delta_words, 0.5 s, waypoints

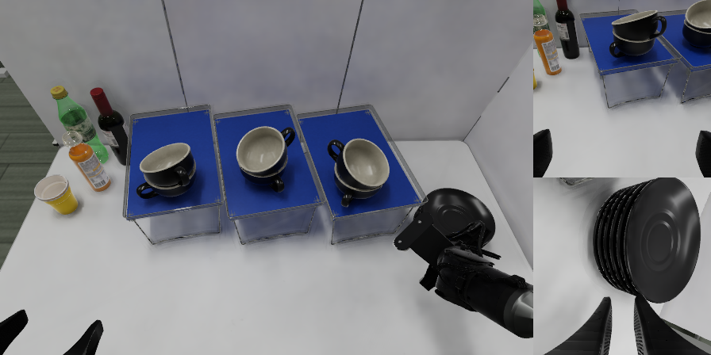R 348 600 289, 40 74 54, 61 -65 44, 15. L -272 461 115, 13 44 89, 99 -4 -13, 101. Camera 732, 0 79 61, 100 0 0

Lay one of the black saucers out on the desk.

R right 18 down 43 away 50 tipnear 3 ccw 2 tipright 10 close 1
